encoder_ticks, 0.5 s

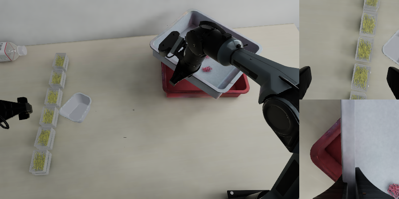R joints 20 110 -84 -6 54 -20, 416 -169 136, 28 1 -96, 65 -74 18, 6. L joints 15 76 -47 -3 40 7, 302 341 181, 45 3 -89, 7 -100 1, 99. Camera -3 -4 721, 49 -6 -87, -11 -99 1
2273,3304,1097,1982,2657,1823,6,2216,2907,1515,2008,2505,2126,99

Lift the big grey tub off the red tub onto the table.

2316,3270,1144,1965,2644,1870,0,2216,2907,1515,2008,2505,2126,100
